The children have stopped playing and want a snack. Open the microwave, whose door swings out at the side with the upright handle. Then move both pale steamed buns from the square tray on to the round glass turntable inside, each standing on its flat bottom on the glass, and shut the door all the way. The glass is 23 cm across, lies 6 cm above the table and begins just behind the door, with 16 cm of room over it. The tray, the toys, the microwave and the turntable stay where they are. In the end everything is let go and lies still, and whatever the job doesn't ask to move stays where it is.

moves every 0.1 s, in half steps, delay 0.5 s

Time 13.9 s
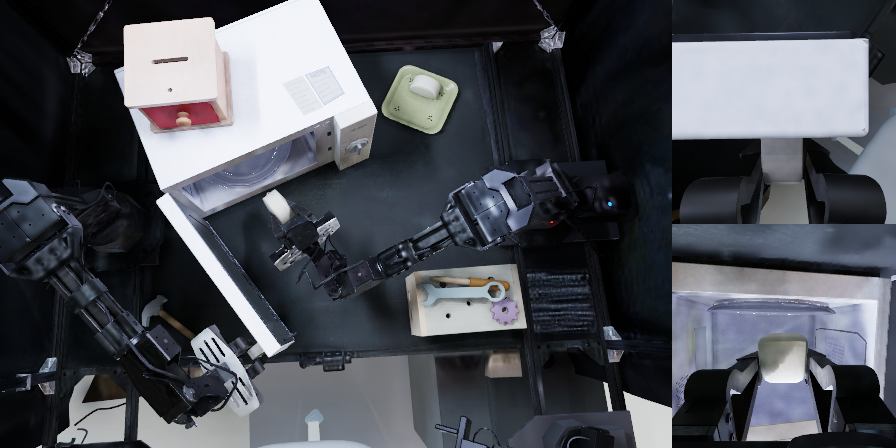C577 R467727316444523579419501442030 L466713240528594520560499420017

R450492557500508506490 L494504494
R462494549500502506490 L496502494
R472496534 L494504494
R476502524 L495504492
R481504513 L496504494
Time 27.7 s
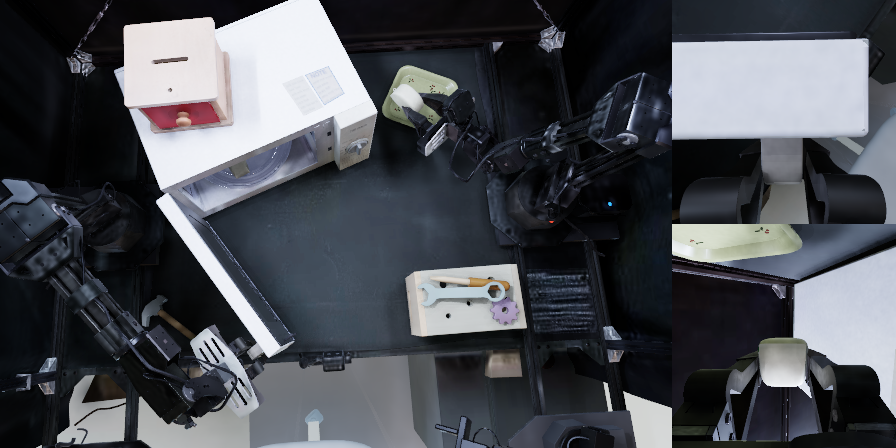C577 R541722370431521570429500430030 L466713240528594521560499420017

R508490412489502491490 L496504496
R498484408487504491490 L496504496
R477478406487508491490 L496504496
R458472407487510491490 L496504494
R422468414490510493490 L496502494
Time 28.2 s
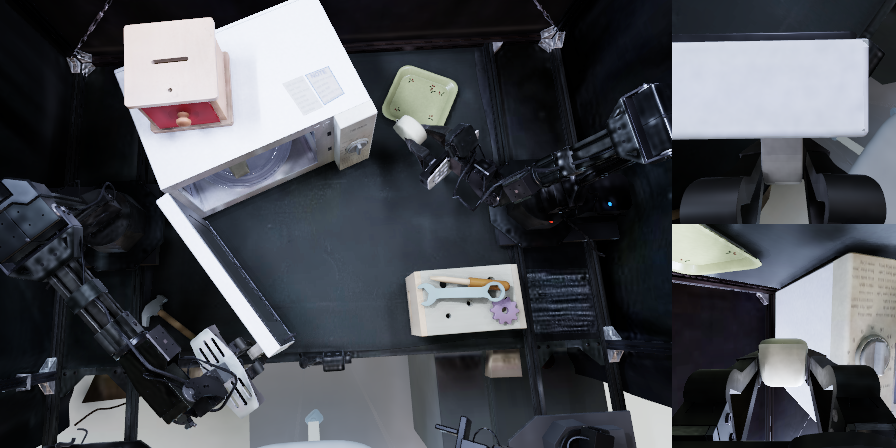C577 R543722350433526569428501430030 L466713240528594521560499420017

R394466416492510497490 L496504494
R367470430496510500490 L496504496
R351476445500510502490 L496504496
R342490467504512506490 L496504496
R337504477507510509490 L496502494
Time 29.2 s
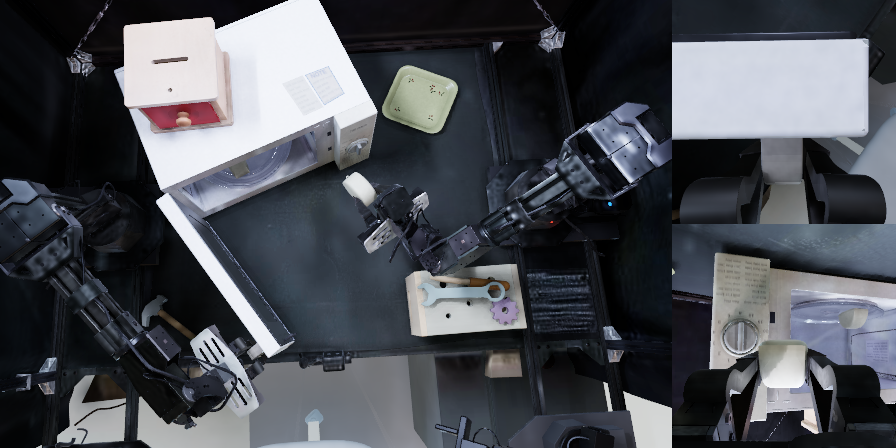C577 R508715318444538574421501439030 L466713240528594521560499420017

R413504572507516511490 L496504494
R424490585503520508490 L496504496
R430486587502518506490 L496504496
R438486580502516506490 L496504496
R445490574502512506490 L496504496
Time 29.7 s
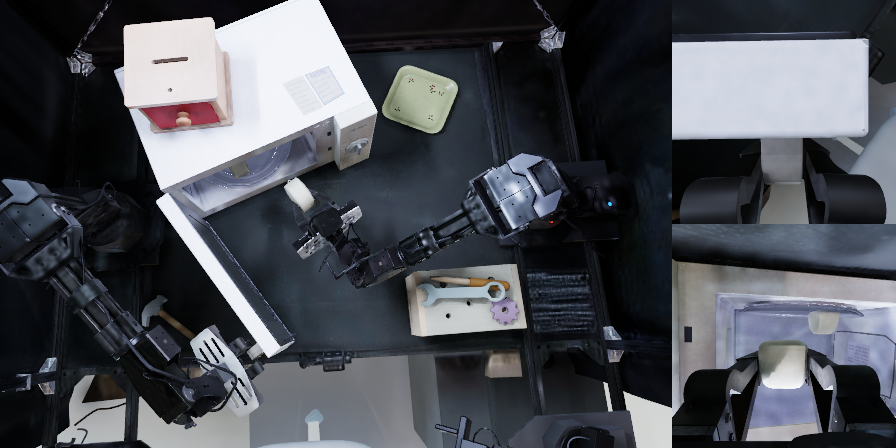C577 R479727322445523580418502443030 L466713240528594521560499420017

R455494565502508506490 L496500494
R462496555500504506490 L496504496
R469502544502500506490 L496504494
R474506534502498506490 L496504496
R478510523502498506490 L496504496
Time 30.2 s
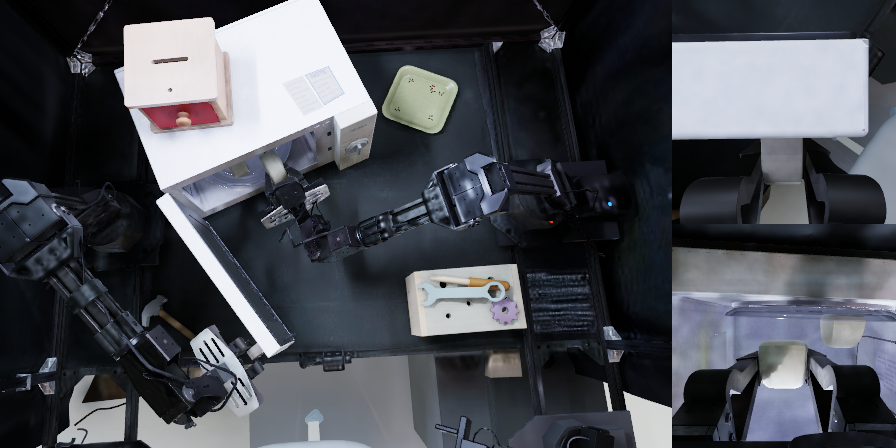C577 R467728339455521587411502454030 L466713240528594521560499420017

R483510515501500508490 L496504496
R485500509501500508490 L496504494
R487492507502500506490 L496504496
R491492507 L496504496
R491492507 L496504494
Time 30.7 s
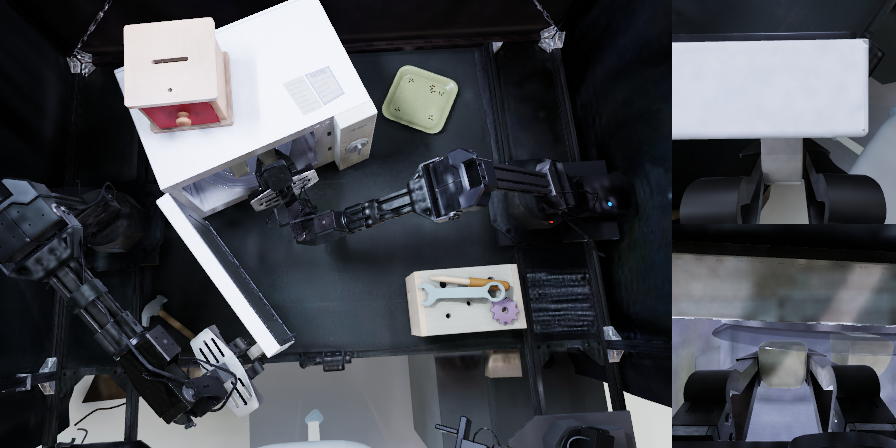C577 R463734347457522588411503455030 L466713240528594521560499420017

R491492509 L496504496
R491492507 L496504496
R493492508 L496504494
R496492506 L496502494
R496494502 L496502494
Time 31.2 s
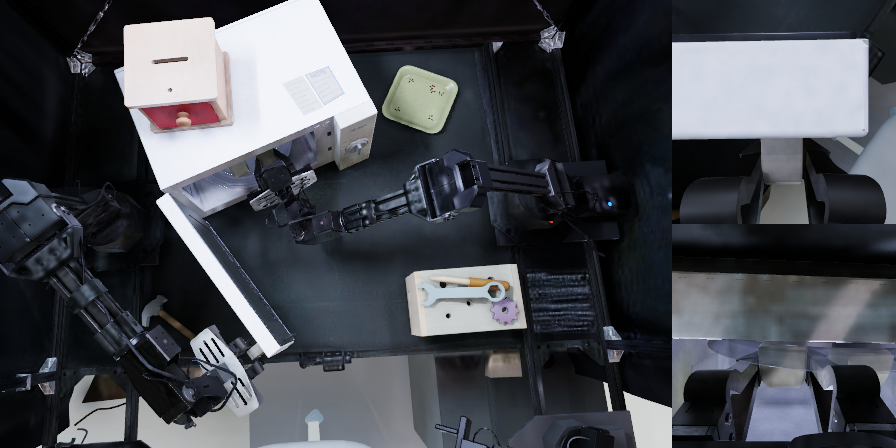C577 R462735347456520588411502455030 L466713240528594521560499420017

R498494502 L496504496
R498494502 L496504494
L496504494
R500494498 L496504496
L496504496
L496504496
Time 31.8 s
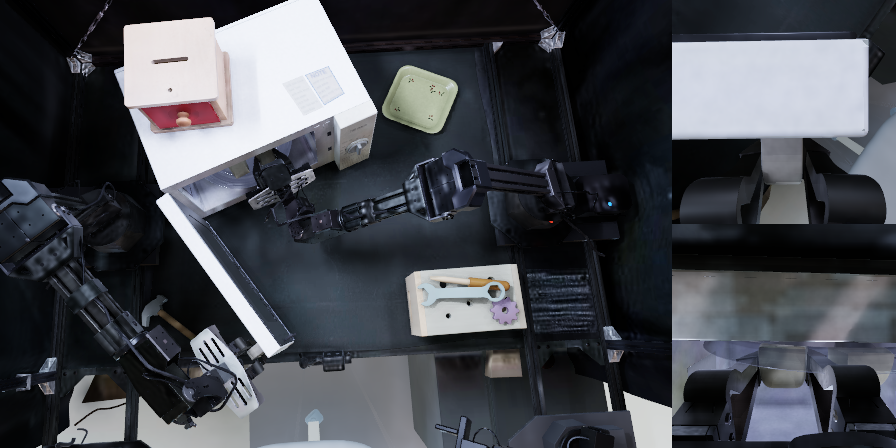C577 R461735348456520588411500455030 L466713240528594521560499420017

R500498498500500500517 L496504496
R500498498500500500517 L496504496
R500500500500500500511 L496504496
L496502494
L496504496
L496504496
R500496498 L496504496
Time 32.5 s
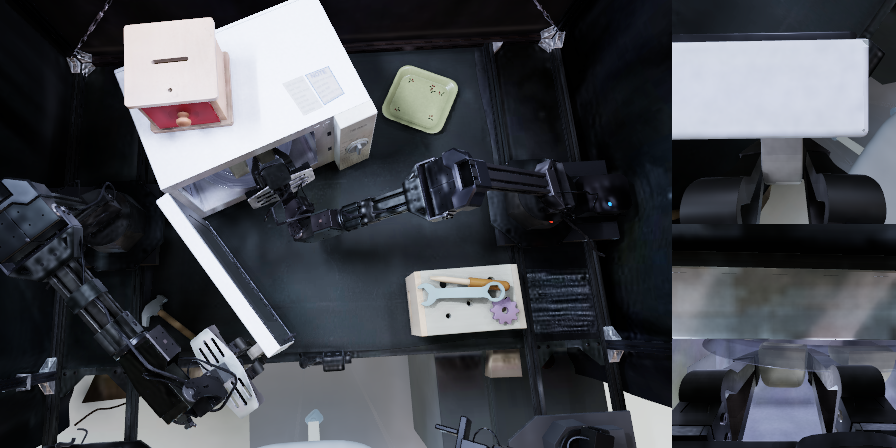C577 R461734348456520588411500455044 L466713240528594521560499420017

R510492479 L496504494
R521488459 L496502494
R530480442 L498504496
R533472432498496502500 L496504494
R550470419498488500500 L496504496
R566468412496482500500 L498504496
R587468404496478498500 L496502494
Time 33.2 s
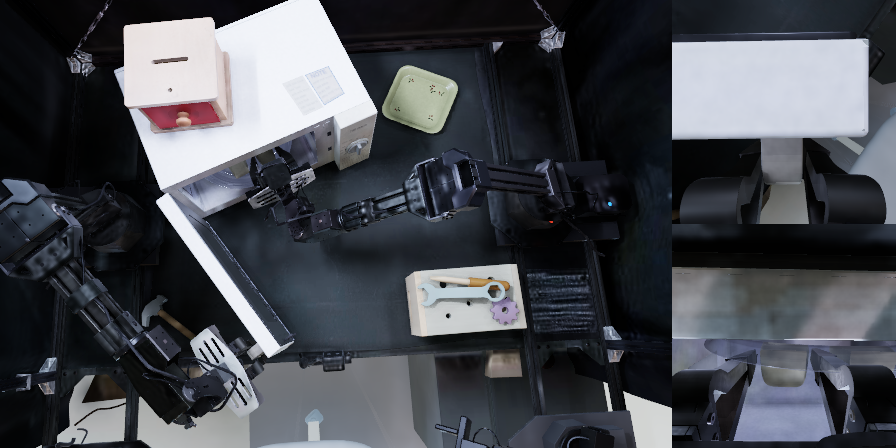C577 R462735347457520588410501456045 L466713240528594521560499420017

R601466403496476498500 L496504496
R607450429490482493500 L496504496
R609430458487488489500 L496502494
R615424490485492487500 L496504496
R626430511485496487500 L496504496
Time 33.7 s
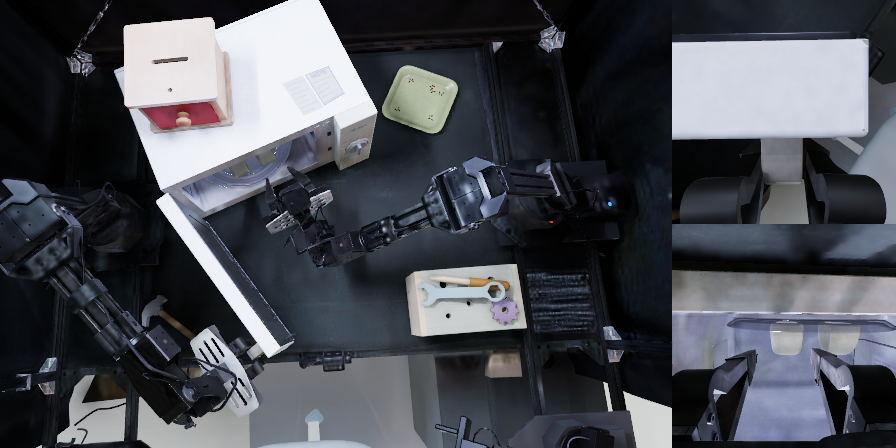C577 R474730329449522584414500448045 L466713240528594521560499420017

R635454522491496489500 L496504494
R640472528494494494500 L496502494
R642494536498492496500 L496504496
R641510542502492496500 L496504496
R631522545504492496500 L496502494
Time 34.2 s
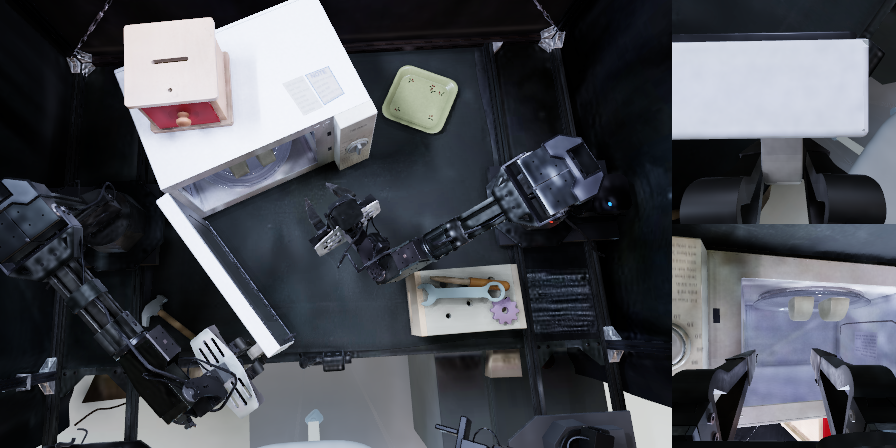C577 R497714320443532576420499440045 L466713240528594521560499420017

R621528547504492496500 L498504496
R599530543506494494500 L496504494
R584532538506494494500 L496504496
R552528524506496494500 L496502494
R525520512504498494500 L496504496
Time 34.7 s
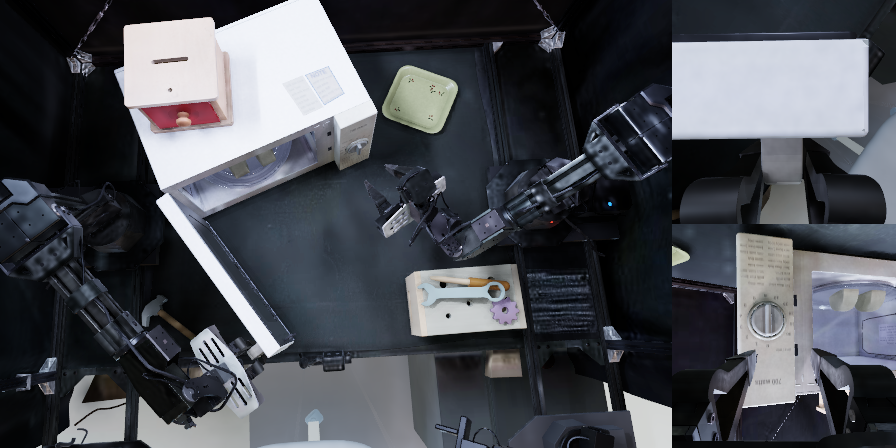C577 R527709328440535572423497437045 L466713240528594521560499420017

R510514505504498494500 L498502496
R506514502504498494500 L496502494
R506514502504500494500 L496502494
R506516502504498494500 L498504496
R504512502504500494500 L498504496
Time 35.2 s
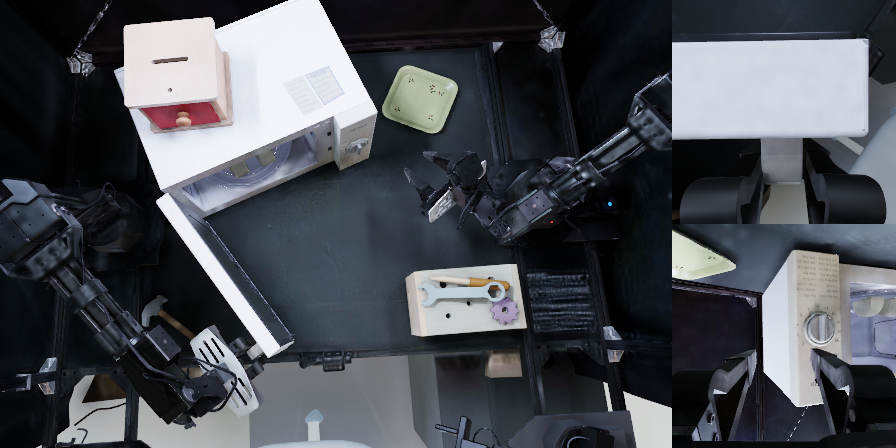C577 R541712334437534570425497434045 L466713240528594521560499420017

R502508500 L496502494
R500504500 L496502494
L496502494
L496504494
L496502496
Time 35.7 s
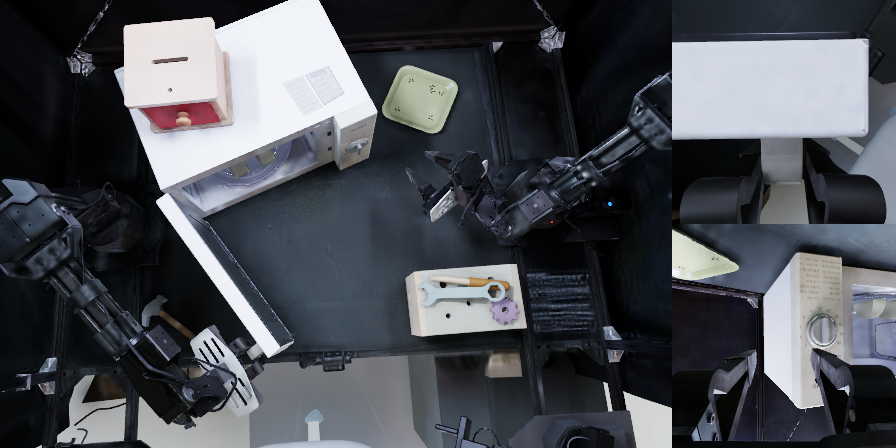C577 R542713334437534570425498434045 L466713240528594521560499420017

L496504496
L521502512500492502490
L544500527500482502490
L575500551500468500490
L599500573500458498490
L604500590500452498490
L602500595500452500490
L593500601500452500490
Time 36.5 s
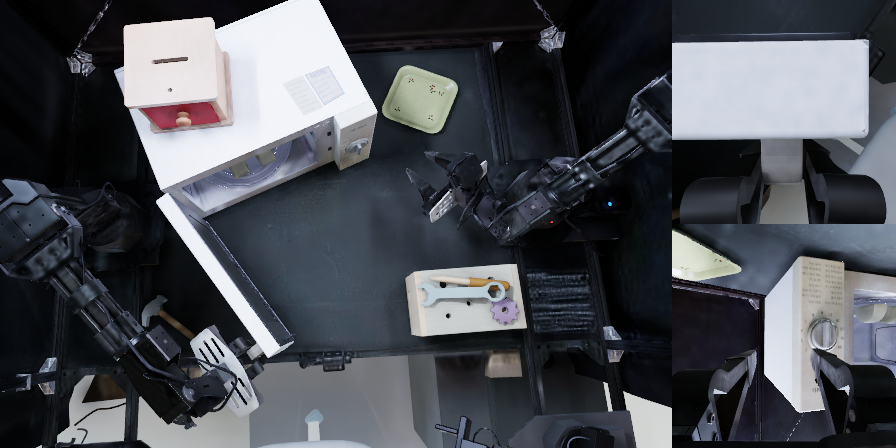C577 R542714334438534571425500434045 L467713241527594521562500422017

L585500606500452500490
L576500612500452498490
L570500615500452498490
L562502623500452498490
L555500626500452498490
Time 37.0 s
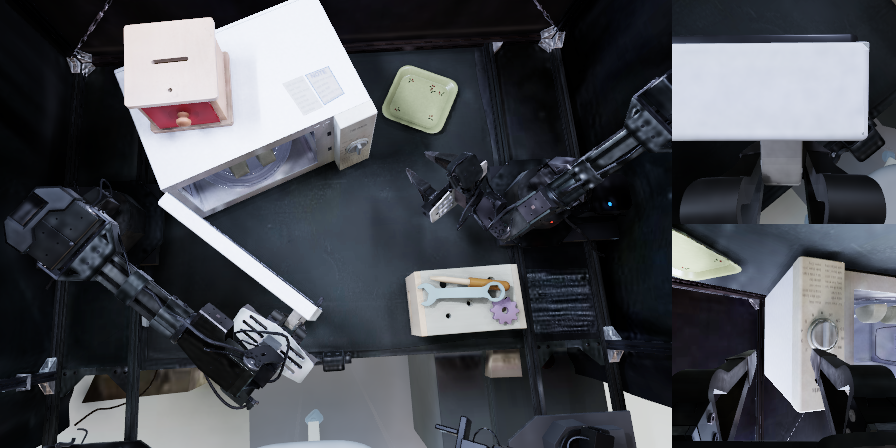C577 R542714334438534571425500434045 L486713257519594529584500445017

L545500629500452500490
L539500635500452500490
L526500638500452500490
L520502638500452500490
L510500639500452498490
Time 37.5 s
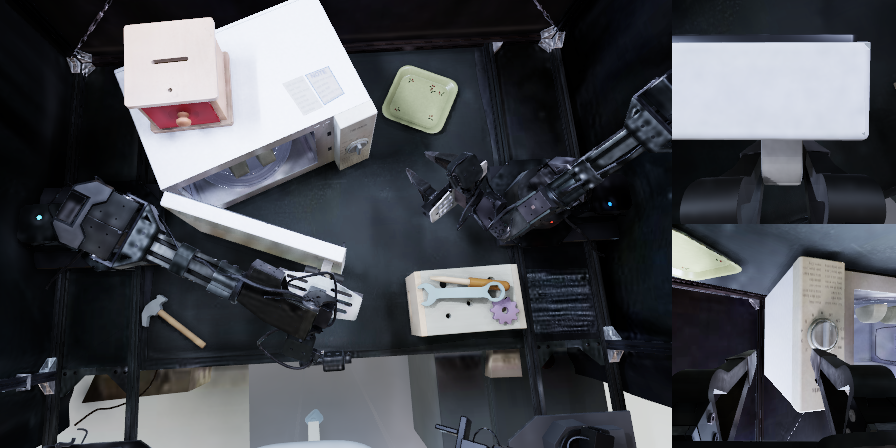C577 R542714334438534571425500434045 L499713280509594533597500476017

L502500642500450500490
L495500628500456500490
L490500614502462498490
L488500589500470500490
L489500571500476500490
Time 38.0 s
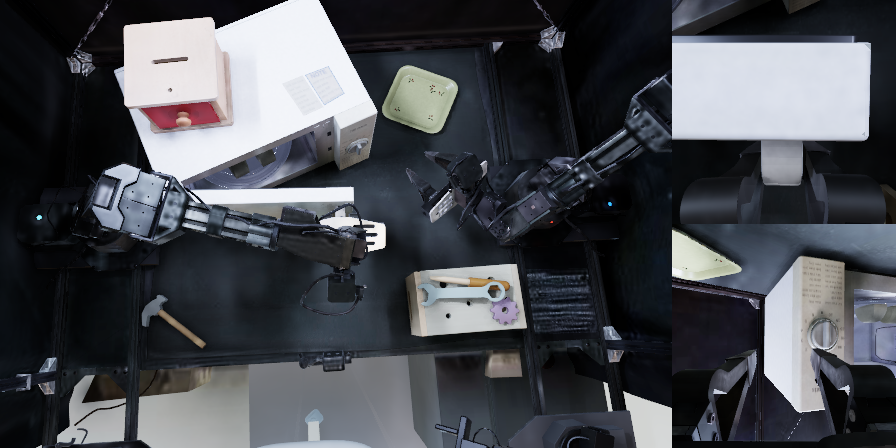C577 R542714334438534571425500434045 L504713306497594534600500509017

L489498565500478500490
L488500561502480500490
L485500565502478500490
L483498565502478500490
L481500567500478500490
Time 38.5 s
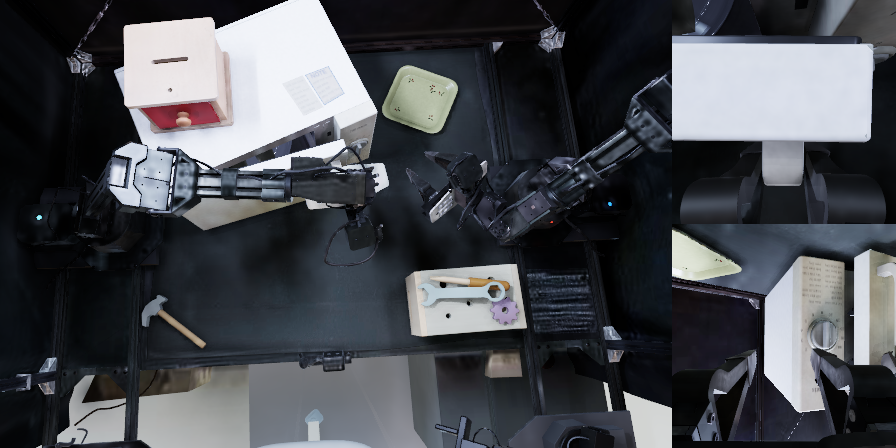C577 R542714334438534571425500434045 L503713325490594532595499532017

L481500567502478500490
L486500551500484500490
L487500549502486500490
L489498547502486500490
L487500549502486500490
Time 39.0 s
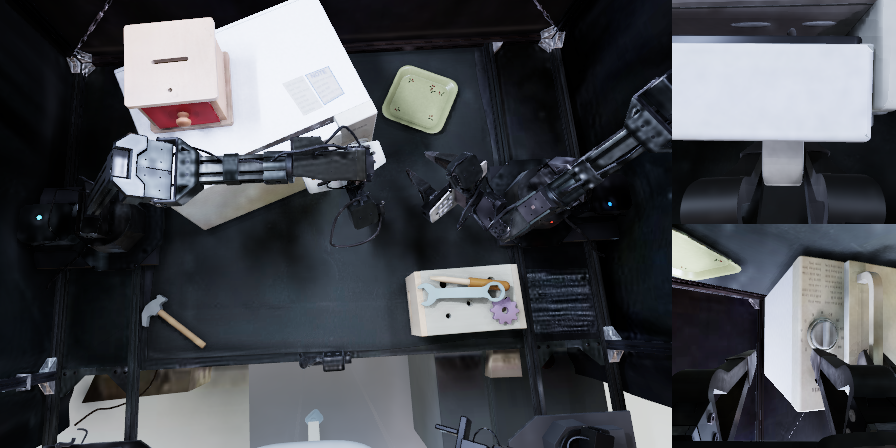C577 R542714334438534571425500434045 L501713333486594531591499542017

L489500549502486500490
L489498549502488500490
L487500547502488500490
L489498545502488500490
L487498547502488502490
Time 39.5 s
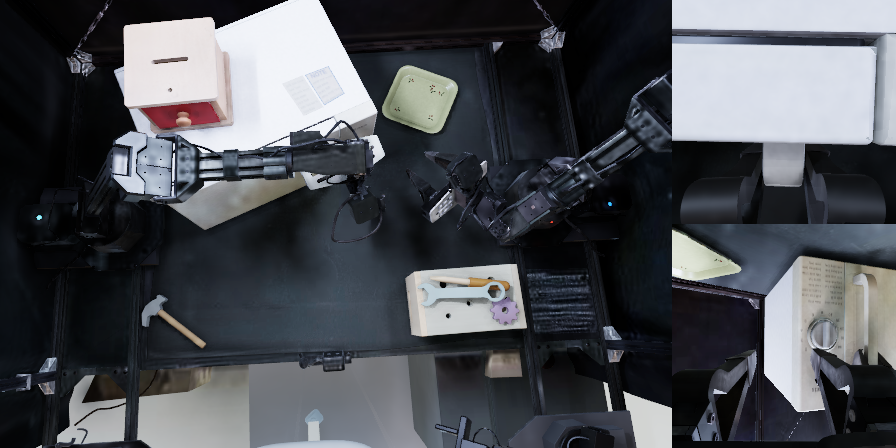C577 R542714334438534571425500434045 L500713333486594531590499544017

L487502547502488502490
L487500547502490502490
L489500545502490500490
L496500528502498500514
L503500508502504502500
L503500508502504502535
L500504496500502502525
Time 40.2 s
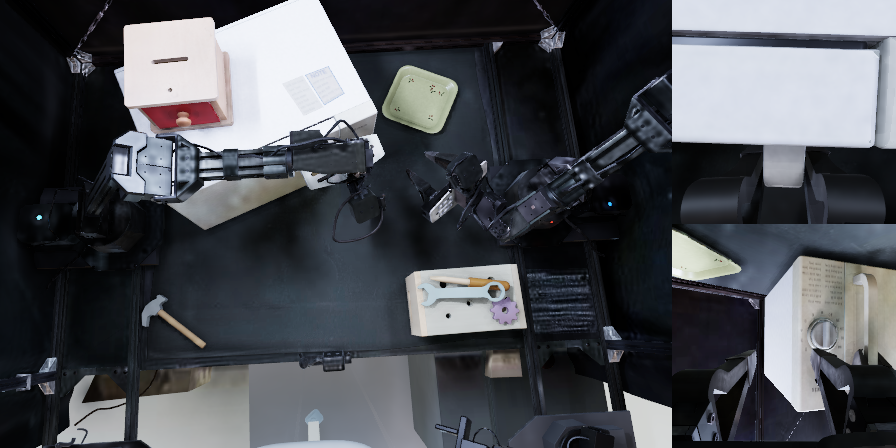C577 R542714334438534571425500434045 L500713333486594530590499545017

L498508494500502504513
L499510492
L498508494
L498508496
L498508496
L504508476494508500500
